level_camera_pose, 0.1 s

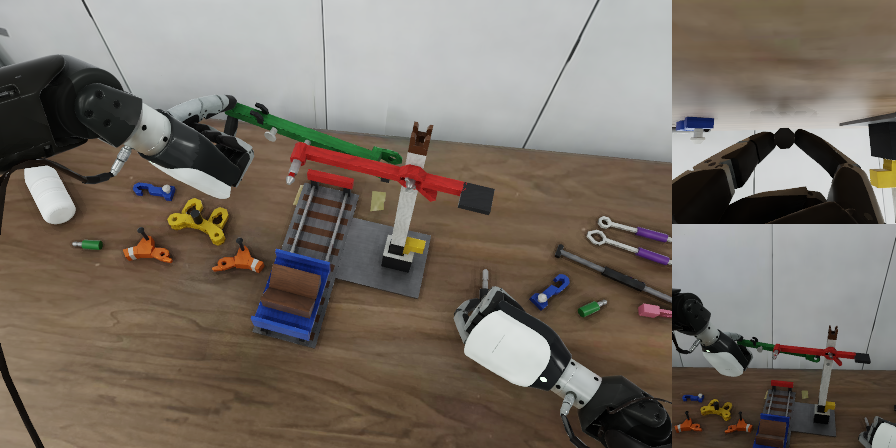R 214 735 257, 13 48 87, -99 -2 15, 14, tips -7 139 176, -5 173 171, -12 129 110, -34 125 105, -51 127 109. L -138 536 452, 35 7 93, -1 100 -7, 13, tips 51 140 168, 46 174 162, 41 132 105, 62 128 97, 78 128 96. Camera 759, -1 88 47, 100 1 0
R553684314513548587401498515014t500500500i500500500m500500500r500500500l500500500 L466634363535507593499600493013t500500500i500500500m500500500r500500500l500500500

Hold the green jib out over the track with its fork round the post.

R553684314512548587401498515000t500499500 L466634363535507593499600492000t500499500
